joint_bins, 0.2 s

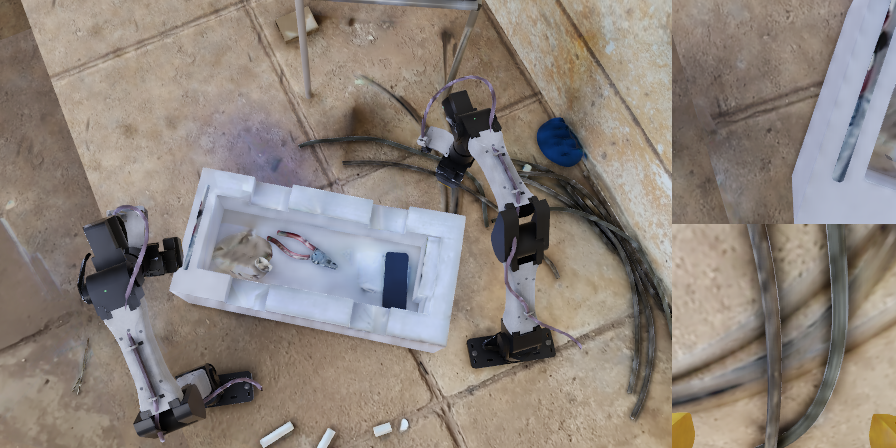R joints 8 129 117 -76 0 -45, 441 -292 96, 2 0 -100, 80 -60 2, 68. L joints 13 77 97 -84 7 12, 275 398 312, 46 -1 -89, -1 -100 0, 94. Camera -56 59 1511, 27 -3 -96, -14 -99 -1

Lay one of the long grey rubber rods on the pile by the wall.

127 128 111 145 128 127 121 128 128 128 128 128 128 255
